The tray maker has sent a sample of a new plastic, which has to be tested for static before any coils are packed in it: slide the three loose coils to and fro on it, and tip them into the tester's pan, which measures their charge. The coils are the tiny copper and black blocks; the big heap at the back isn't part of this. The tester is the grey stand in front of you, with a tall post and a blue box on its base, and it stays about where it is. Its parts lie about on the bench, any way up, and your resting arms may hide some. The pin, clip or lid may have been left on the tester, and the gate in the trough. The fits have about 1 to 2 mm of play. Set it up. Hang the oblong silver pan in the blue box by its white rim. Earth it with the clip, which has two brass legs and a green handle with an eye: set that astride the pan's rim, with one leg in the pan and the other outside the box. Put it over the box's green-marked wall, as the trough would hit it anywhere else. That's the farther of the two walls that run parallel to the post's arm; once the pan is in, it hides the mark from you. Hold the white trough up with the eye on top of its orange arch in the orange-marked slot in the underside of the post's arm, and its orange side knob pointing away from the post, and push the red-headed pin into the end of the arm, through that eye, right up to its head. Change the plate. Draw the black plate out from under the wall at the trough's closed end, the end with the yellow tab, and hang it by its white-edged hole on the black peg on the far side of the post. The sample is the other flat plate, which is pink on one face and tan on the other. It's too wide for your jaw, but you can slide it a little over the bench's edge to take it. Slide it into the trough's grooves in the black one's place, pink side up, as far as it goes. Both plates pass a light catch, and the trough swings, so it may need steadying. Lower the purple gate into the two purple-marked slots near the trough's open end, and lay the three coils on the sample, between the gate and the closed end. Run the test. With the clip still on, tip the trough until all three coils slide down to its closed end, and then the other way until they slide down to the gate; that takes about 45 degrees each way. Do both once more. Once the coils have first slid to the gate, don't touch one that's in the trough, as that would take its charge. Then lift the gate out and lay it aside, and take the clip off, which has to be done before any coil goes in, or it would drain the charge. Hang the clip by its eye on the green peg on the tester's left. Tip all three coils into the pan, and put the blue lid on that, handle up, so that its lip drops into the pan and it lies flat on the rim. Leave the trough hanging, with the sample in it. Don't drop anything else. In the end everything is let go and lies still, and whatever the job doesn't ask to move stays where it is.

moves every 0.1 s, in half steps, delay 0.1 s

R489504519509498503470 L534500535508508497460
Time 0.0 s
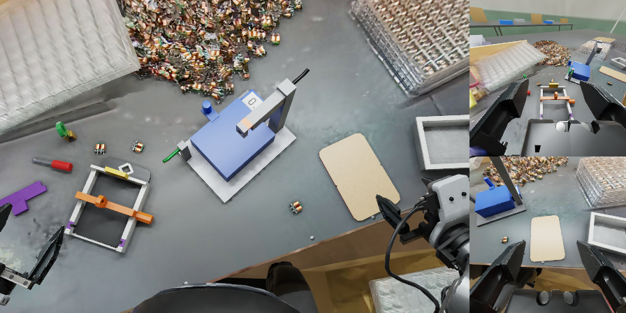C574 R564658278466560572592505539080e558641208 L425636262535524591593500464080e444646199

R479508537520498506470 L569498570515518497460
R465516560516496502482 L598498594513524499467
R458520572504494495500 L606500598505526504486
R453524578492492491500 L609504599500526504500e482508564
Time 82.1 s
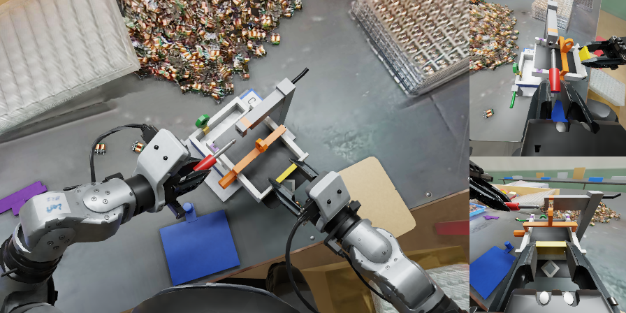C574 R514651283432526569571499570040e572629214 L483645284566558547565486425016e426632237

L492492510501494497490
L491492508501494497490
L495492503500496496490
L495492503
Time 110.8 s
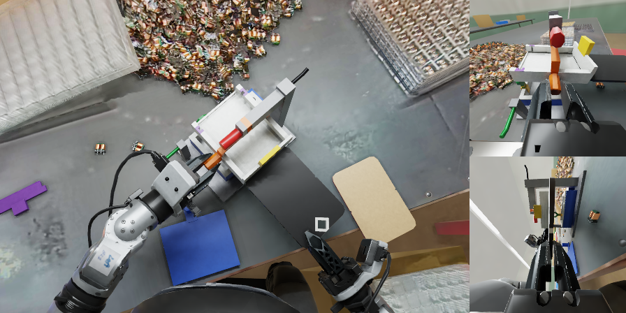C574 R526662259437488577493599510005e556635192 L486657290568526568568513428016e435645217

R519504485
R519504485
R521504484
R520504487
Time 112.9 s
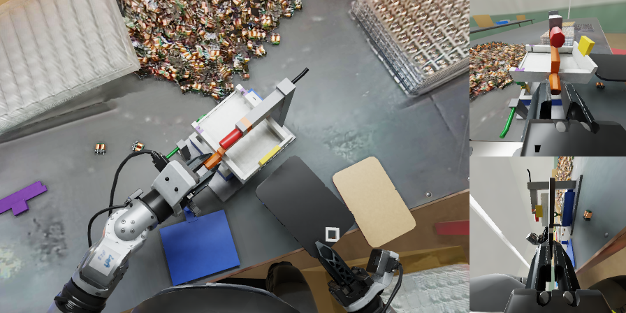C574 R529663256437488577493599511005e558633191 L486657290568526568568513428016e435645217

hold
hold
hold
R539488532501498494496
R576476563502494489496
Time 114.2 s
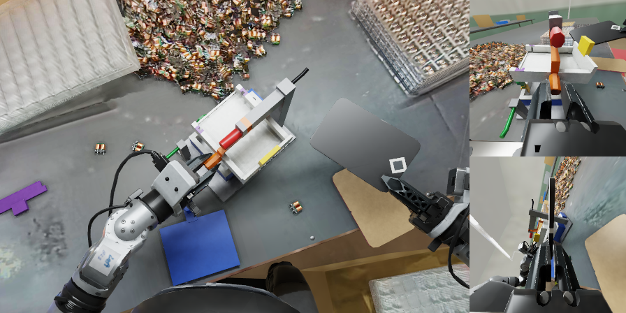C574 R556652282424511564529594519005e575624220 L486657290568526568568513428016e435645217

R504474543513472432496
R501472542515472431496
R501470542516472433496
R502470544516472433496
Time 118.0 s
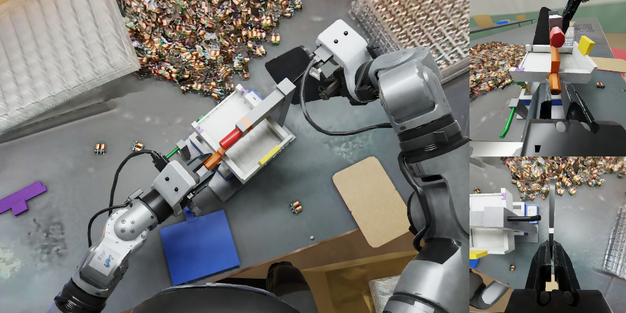C574 R532647318462586533571504570005e556607262 L486657290568526568568513428016e435645217

R497472518510500501496
R497472518510500501496
R499472517509500499496
R496472517511500498496
R496472517511500498496
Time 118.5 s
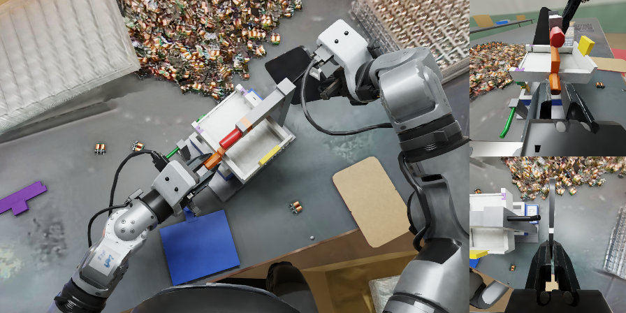C574 R533647318462586533571504570005e556607262 L486657290568526568568513428016e435645217

R496470517512500500496
R496470517510500501496
R496470517510500501496
R499472517510502501496
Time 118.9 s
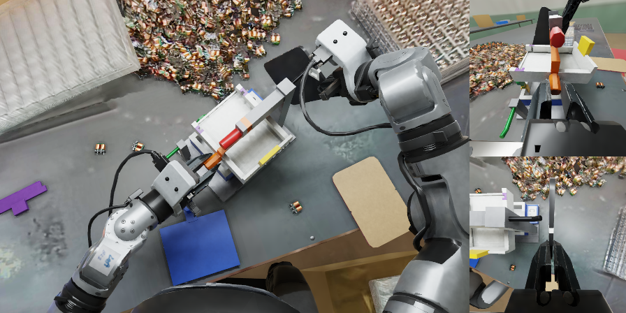C574 R532647318462586533571504571005e556607262 L486657290568526568568513428016e435645217

R499472517510502501496
R489458519514504500496
R477446520520506501496
R477448520517504501496
R482458516514500503496
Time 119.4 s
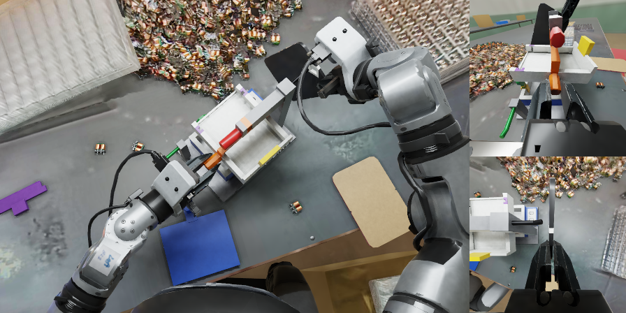C574 R531644318463585536572502569005e556606262 L486657290568526568568513428016e435645217

R493470514510502501496
R496470517512502500496
R496470517510502501496
R495474515510500501496
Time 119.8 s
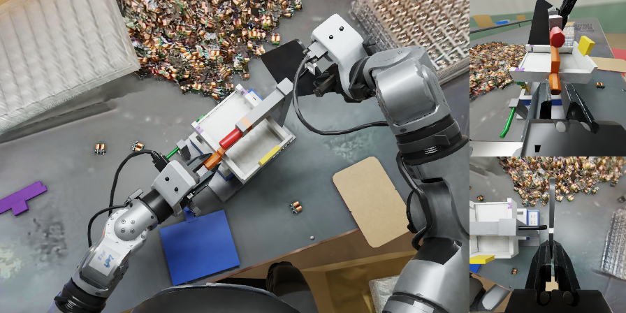C574 R530643318463585538572501569005e556606262 L486657290568526568568513428016e435645217

R495474515510500501496
R495472515510500501496
R495472515510500501496
R495472515510500501496
R495472515510500501496
R495472515510500501496
R495472515510500501496
R497476514508500502496
R497482509506500501496
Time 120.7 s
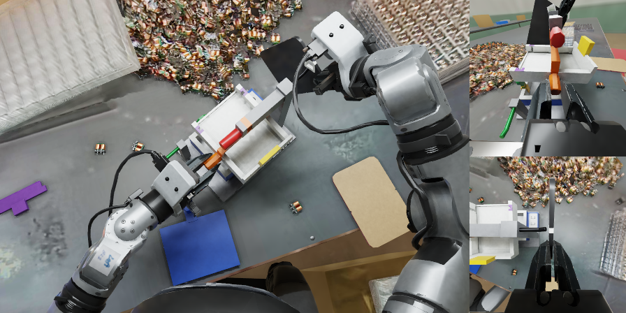C574 R529642319462584539572500569005e556606262 L486657290568526568568513428016e435645217

R500490507
R502494503
R502496503
R501496502
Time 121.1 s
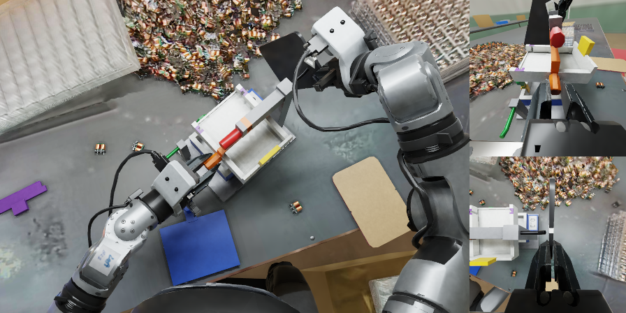C574 R529640320462583540572500569005e556606262 L486657290568526568568513428016e435645217

R501496502
R499496503
R501496502
R502496503
R501496502
R502496503
R503502501
R503508498499500498496
R504512495496500498496
R503514493
R506514494494500499496
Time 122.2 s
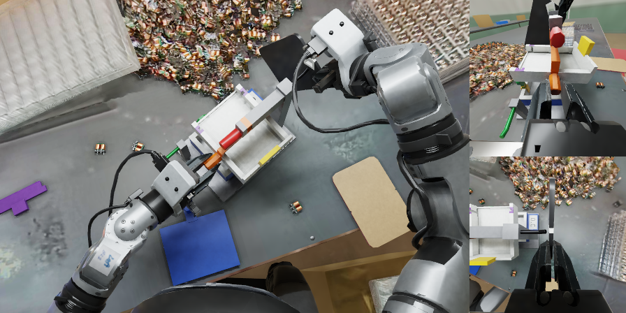C574 R529641319462584540572500569005e556606262 L486657290568526568568513428016e435645217

R502510496
R502504499
hold
hold
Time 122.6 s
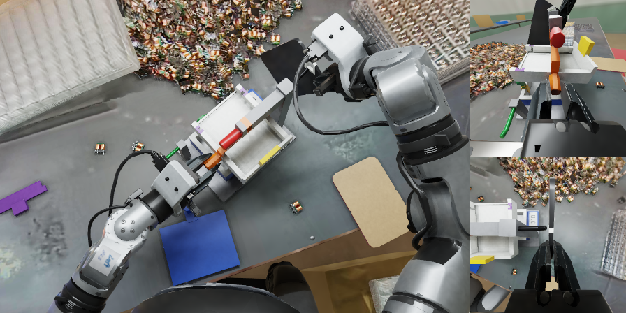C574 R530643319462585538572501569005e556606262 L486657290568526568568513428016e435645217

hold
R500500500
R497500499
R495500496499500498496
R494500494
R494500494
R492498495
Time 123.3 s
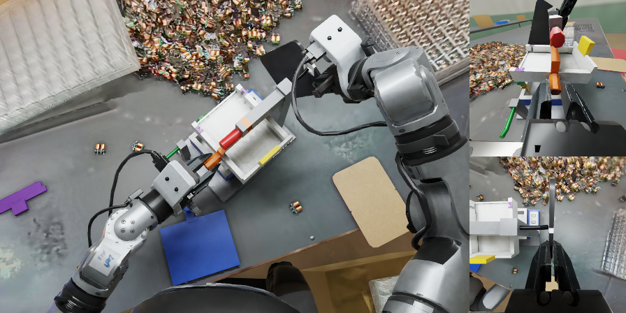C574 R529643318463585537572501569005e556606262 L486657290568526568568513428016e435645217

R491500494498500497496
R489502490494500494496
R490504488493500493496
R490504488493500493496
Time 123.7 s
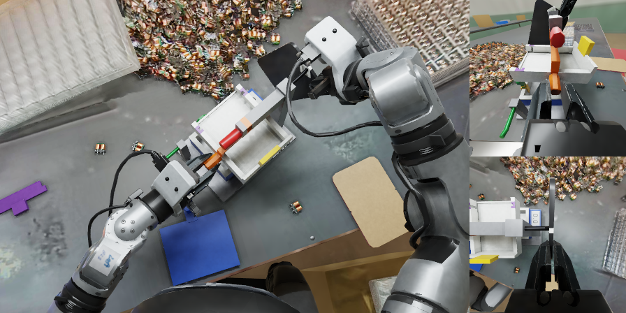C574 R528643317465586536572501569005e555606262 L486657290568526568568513428016e435645217

R489504486494500494496
R490504488494500494496
R490502488493500493496
R488502489493500493496
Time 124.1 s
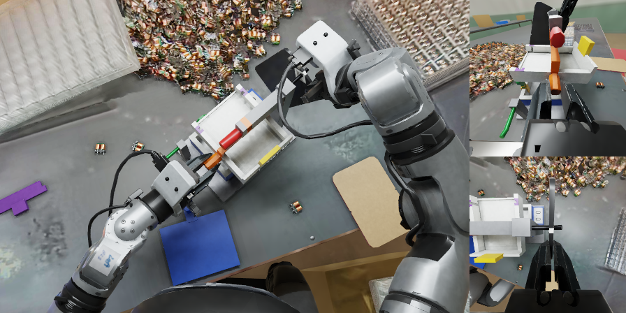C574 R526644315467589532572501569005e553606263 L486657290568526568568513428016e435645217

R495504492494500494496
R501504494
hold
hold
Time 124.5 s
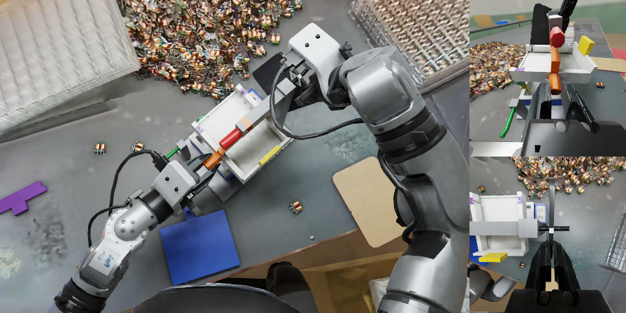C574 R525644314469590530572501570005e552605264 L486657290568526568568513428016e435645217

hold
hold
R501500502500502500530
R501502502500502500530
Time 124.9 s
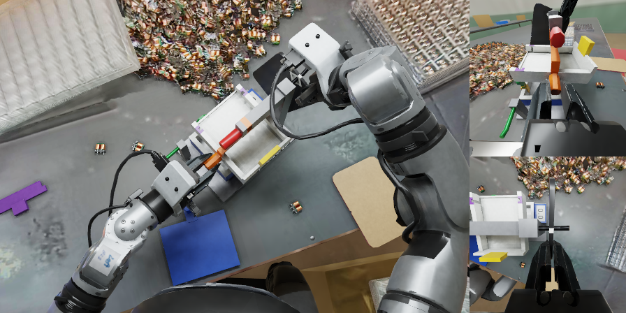C574 R525644314470591530572501570009e552605264 L486657290568526568568513428016e435645217

R513498487500502500522
R525494472
R533490460
R534488457
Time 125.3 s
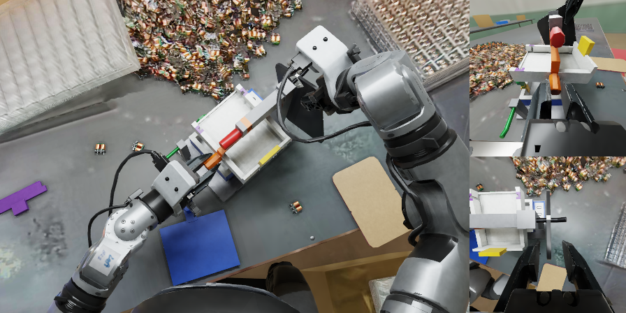C574 R528643311470591530573501569034e556606262 L486657290568526568568513428016e435645217

R530504440525498494500
R527522423552496488500
R514524408570492486500
R509504418583490485500
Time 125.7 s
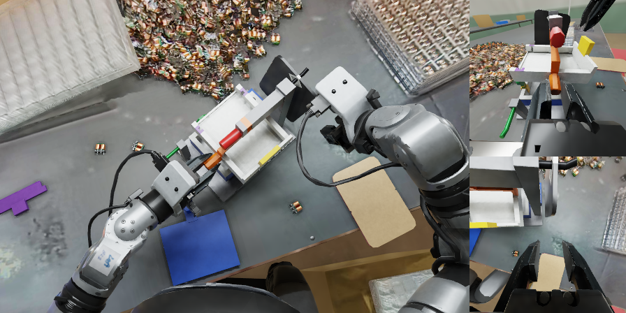C574 R536649299476587542572487568034e567613249 L486657290568526568568513428016e435645217

R517496427589492483500e560532319
R517496427590492480500e548484301
R518498424586486475500
R515504419583482473500
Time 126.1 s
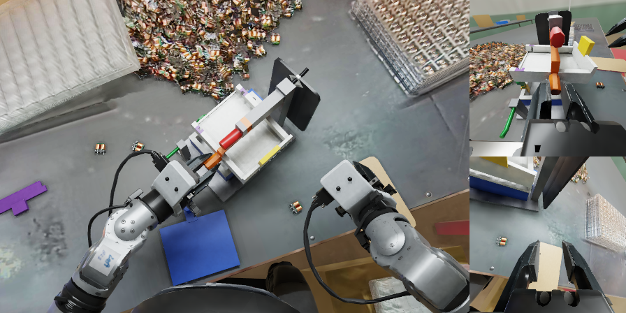C574 R543656282486565575567450555034e576620219 L486657290568526568568513428016e435645217

R526518414567480464500
R533538407552480459500
R541554398538484456500
R546566387530488454500
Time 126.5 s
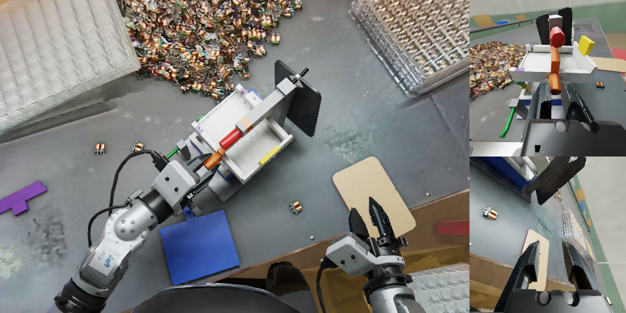C574 R550660270491533594547418534034e575614200 L486657290568526568568513428016e435645217

R549572380525490453500
R551576377522490453500
R560580383522490453500
R567582390524490452500
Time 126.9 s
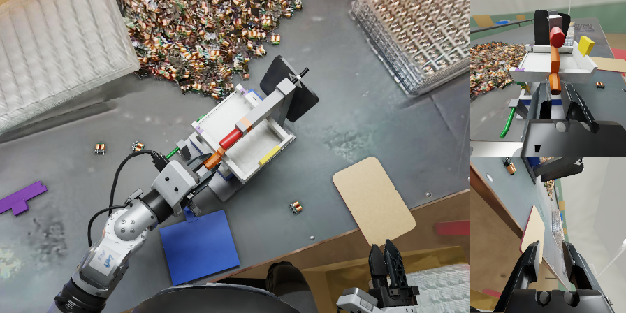C574 R560670255494513599520403514034e571620196 L486657290568526568568513428016e435645217

R557566437515492464500
R547550477505492475500
R527530502495496489500
R511528502491500497500e487516506
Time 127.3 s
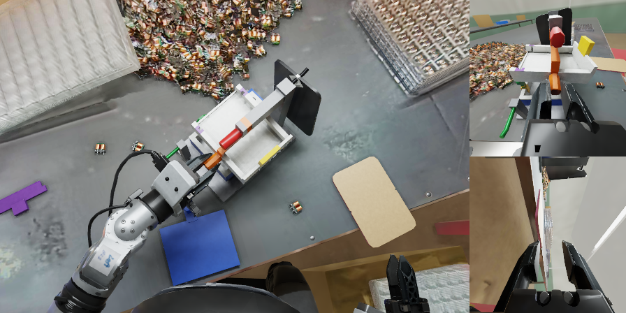C574 R569677253490497599500400497034e565633202 L486657290568526568568513428016e435645217

R502522496487500499500e491506489
R502518499490500499500
R503514491490500499500
R500516481490502499500
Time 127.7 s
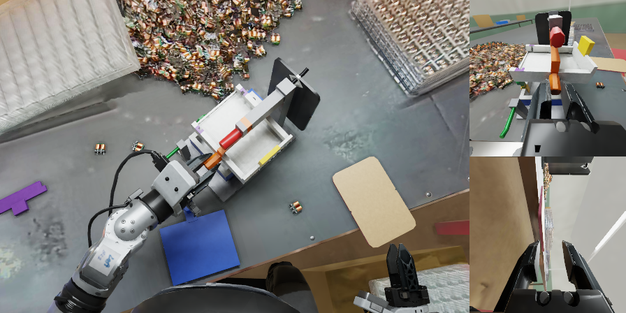C574 R570678257489497599499400497034e564636204 L486657290568526568568513428016e435645217

R500516474490502499500
R502514473490502499500
R500514471488500500500
R502514473488500500500
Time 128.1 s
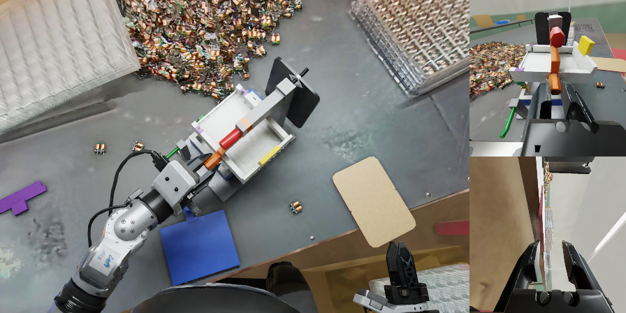C574 R570679258490498599499400497034e564636205 L486657290568526568568513428016e435645217

R502514473490500499500
R502514473490502499500
R502514473490502499500
R502512473491502501500
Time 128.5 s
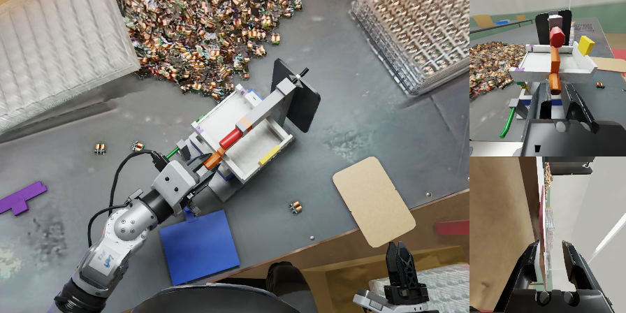C574 R570679258490498599499400498034e564636205 L486657290568526568568513428016e435645217

R502514473491500501500
R502514473491500501500
R502514473490500499500
R499514472490500499500
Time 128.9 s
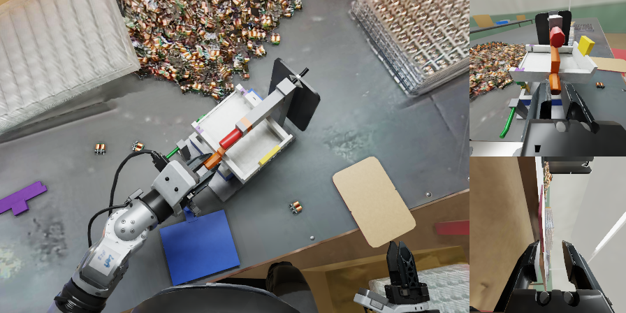C574 R570679258490497599499400497034e564636205 L486657290568526568568513428016e435645217

R499514472490500499500
R499514472490502499500
R499514472490502499500
R499514472490502499500
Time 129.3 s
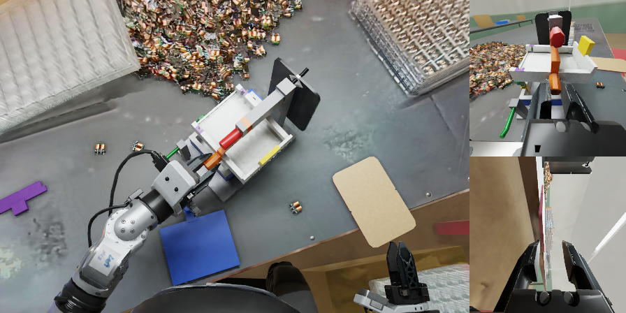C574 R570679258490498599499400498034e564636205 L486657290568526568568513428016e435645217

R502514473490500499500
R502514473491500501500
R502514473491500501500
R502514473490502499500
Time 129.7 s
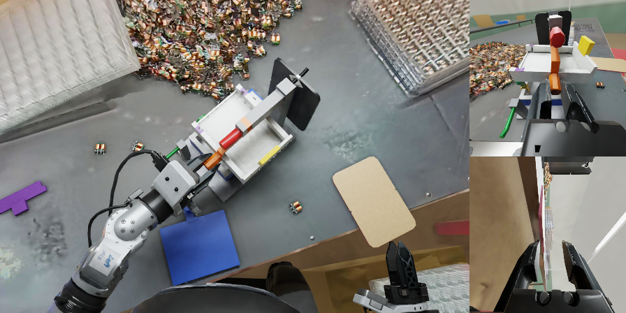C574 R570679258490497599499400497034e564636205 L486657290568526568568513428016e435645217

R499514472488500500500
R499516472488502500500
R500514474490500499500
R502514473490500499500
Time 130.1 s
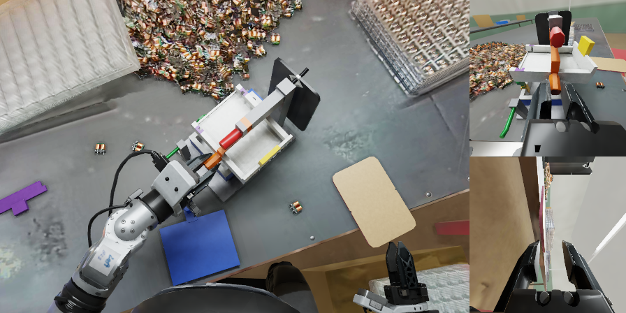C574 R570679258489498599499400498034e564636205 L486657290568526568568513428016e435645217

R502514473490502499500
R503520482492500498500
R505528492492500498500
R503528501490500499500
R500524500488500500500
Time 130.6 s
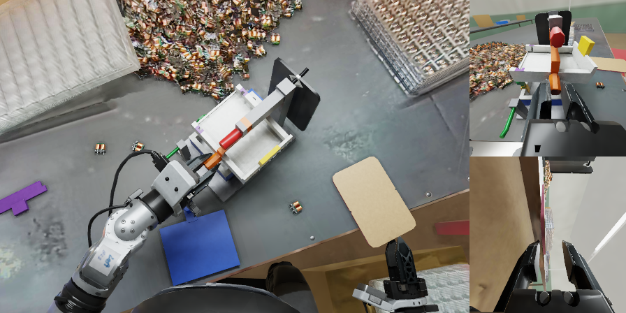C574 R570680261489496599498400496034e563637207 L486657290568526568568513428016e435645217

R499520498488500500500
R499518498490500499500
R499516491490502499500
R501516487490502499500
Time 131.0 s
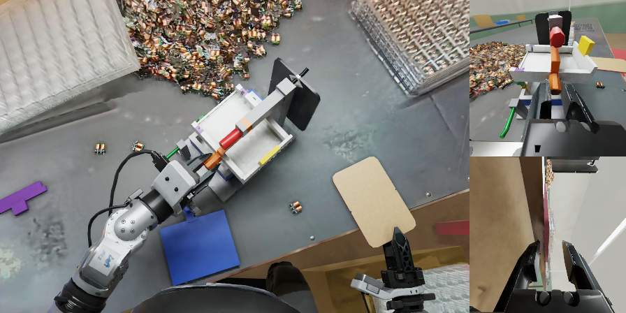C574 R570681265488498599498400497034e563638210 L486657290568526568568513428016e435645217

R501514490493502500500
R502514492491502501500
R503514493490502499500
R502514492491502501500
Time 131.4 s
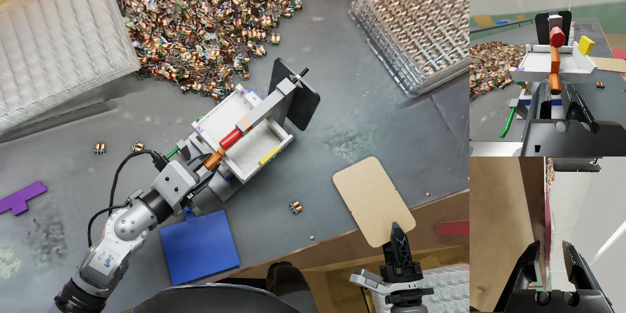C574 R569681267488498599498400498034e563638211 L486657290568526568568513428016e435645217

R505512485492502498500
R505512482493502500500
R504512483493502500500
R504512483493502500500
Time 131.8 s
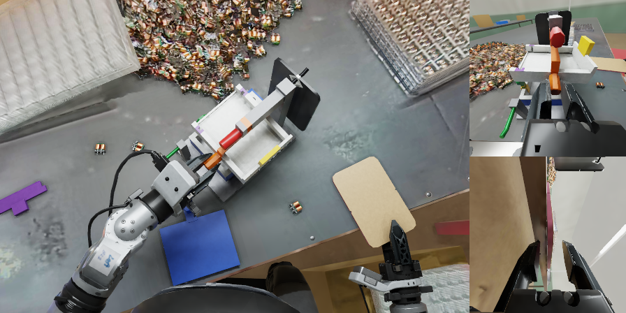C574 R569681268489499599498400499034e563638211 L486657290568526568568513428016e435645217

R504510483494502499500
R503510482494502499500
R503510482494502499500
R503510482493502500500
R503510482494502502500
R503510482494500502500
R503512482
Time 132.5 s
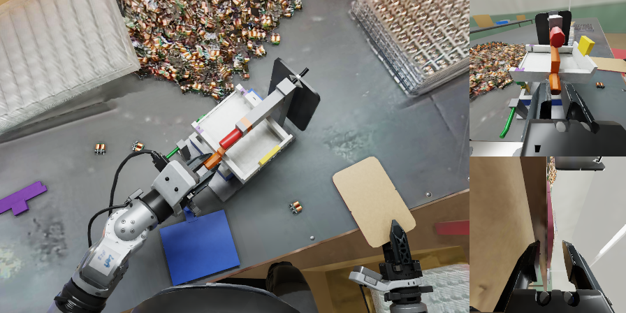C574 R569681268489500599498400499034e563638211 L486657290568526568568513428016e435645217

R503512482493500500500
R500512481494500499500
R500512481493500500500
R499512479493500500500
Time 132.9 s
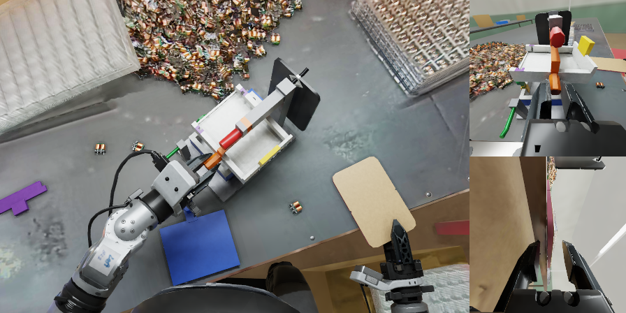C574 R570681268489499599498400499034e563638211 L486657290568526568568513428016e435645217

R498514475493500500500
R498516471491500501500
R497520466488502500500
R497522462487502501500
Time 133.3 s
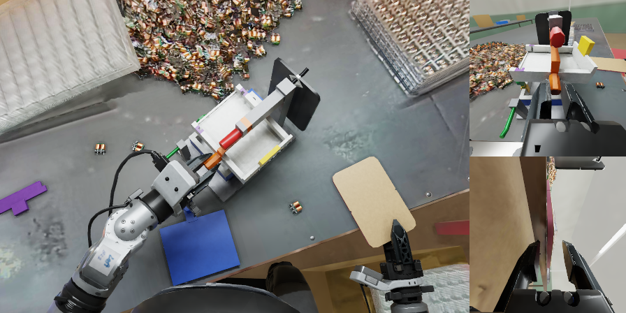C574 R570681268489499599498400499034e563638211 L486657290568526568568513428016e435645217

R497520466488502500500
R500516471491500501500
R501514476493500500500
R502516473491502501500
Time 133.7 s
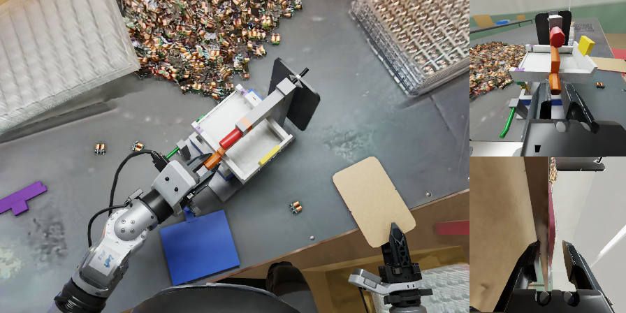C574 R569682266489500599498400500034e563638210 L486657290568526568568513428016e435645217

R500516474490500499500
R498516475491500501500
R501516476491500501500
R500516474490502499500
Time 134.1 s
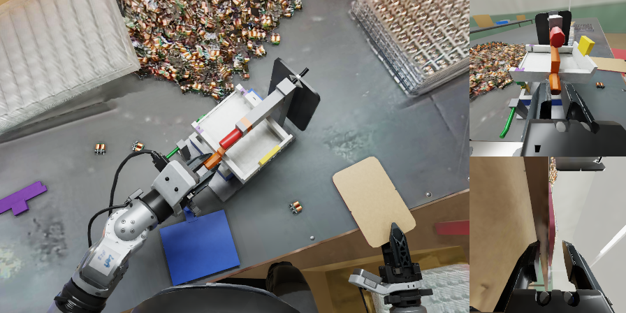C574 R569682266489500599498400500034e563638210 L486657290568526568568513428016e435645217

R500516474491500501500
R499514477493500500500
R503514475490502499500
R500516474490502499500
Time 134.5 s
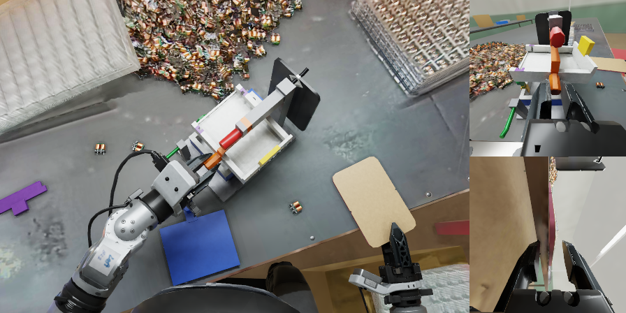C574 R569682266489501599498400500034e563638210 L486657290568526568568513428016e435645217

R499514477493500500500
R505514475493502500500
R503514475491502501500
R500514474491500501500
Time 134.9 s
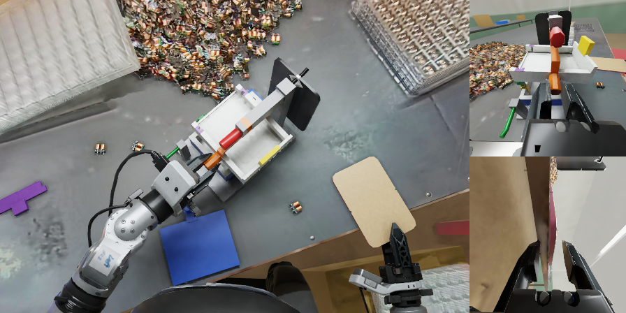C574 R569682266490501599498400500034e563638210 L486657290568526568568513428016e435645217

R499514477491500501500
R503514475492502498500
R504514473492502498500
R503514475492500498500
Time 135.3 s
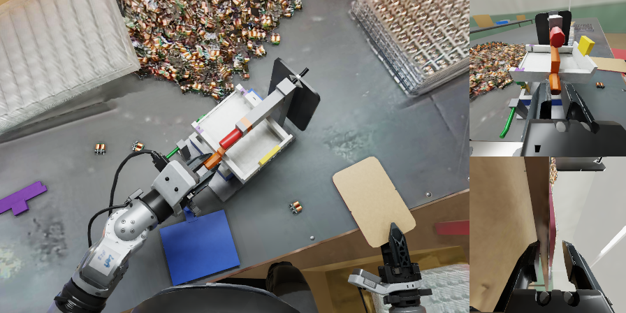C574 R569682266489501599498400500034e563638210 L486657290568526568568513428016e435645217

R503514475491500501500
R503514475491500501500
R502514473491500501500
R503514475492502498500
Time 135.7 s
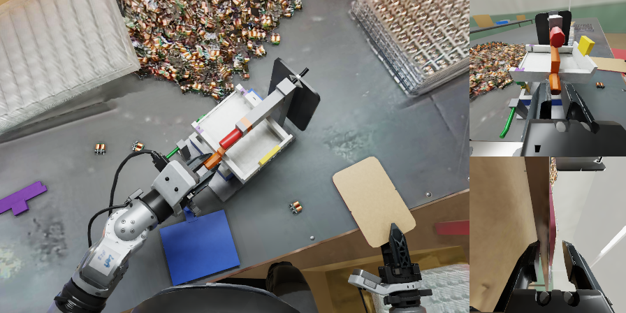C574 R569682266489501599499400501034e563638210 L486657290568526568568513428016e435645217

R503514475492502498500
R501514476492500498466
R501514476491500501466
R501514476491500501480
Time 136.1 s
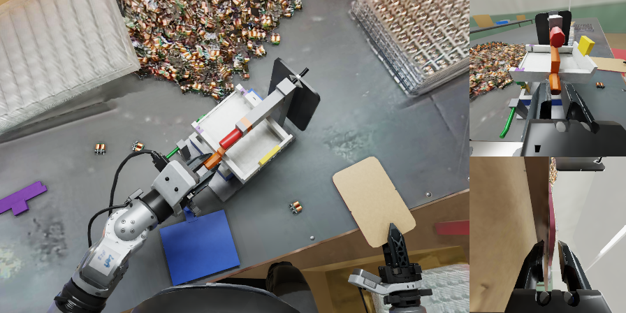C574 R569682266489500599498400500013e563638210 L486657290568526568568513428016e435645217

R503516475490500499500
R503516475490502499500
R503516475490502499500
R503514475492500498496
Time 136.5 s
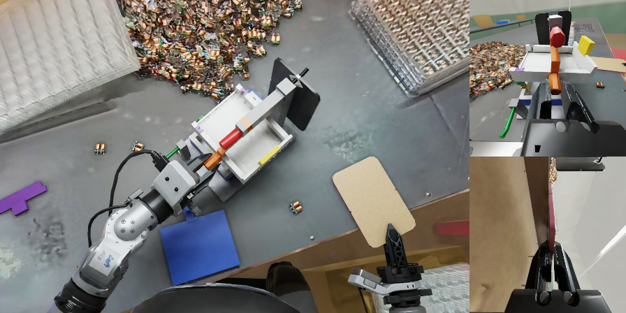C574 R569682266489501599498400500005e563638210 L486657290568526568568513428016e435645217

R503514475492500498496
R504514473490502499496
R502514473491500501496
R503514475493500500496
R503514475493502500496
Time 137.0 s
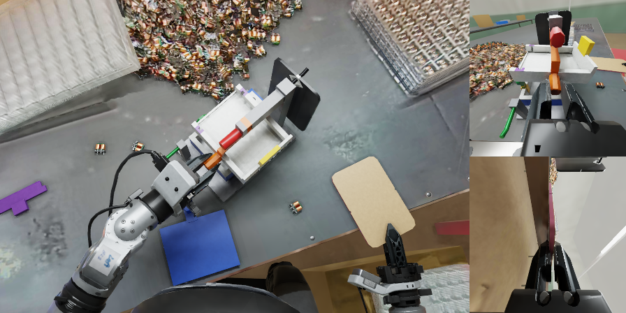C574 R569682266489501599498400501005e563638210 L486657290568526568568513428016e435645217

R501514476492502498496
R501516476490500499496
R501514476491500501496
R503516475491502501496
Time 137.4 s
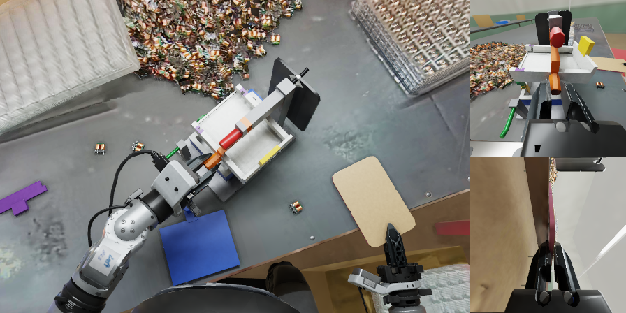C574 R569682266489500599498400500005e563638210 L486657290568526568568513428016e435645217

R503514475490502499496
R503514475490502499496
R503514475492502498496
R505514475493502500496
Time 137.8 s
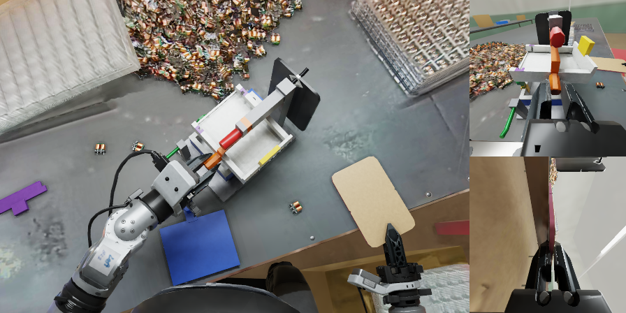C574 R569682266489501599498400501005e563638210 L486657290568526568568513428016e435645217

R504514473493502500496
R502514473491500501496
R501516476490500499496
R501516476490500499496
